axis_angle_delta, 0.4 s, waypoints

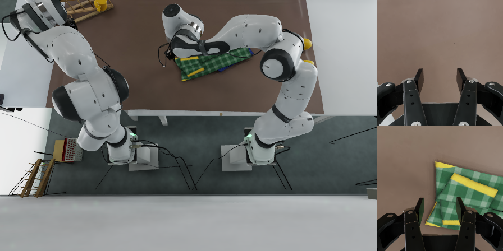R 423 76 92, 1 -2 -100, 51 -86 3, 51. L 411 577 230, -1 0 -100, 98 -21 -1, 51. Camera -237 15 1139, 25 0 -97, 1 -100 0

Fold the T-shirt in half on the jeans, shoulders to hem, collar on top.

right position: 0.9 1.3 -6.3; rotation: 0.75 0.56 -0.35 1.7; gripper: 5.1
left position: 0.0 0.0 0.0; gripper: 5.1
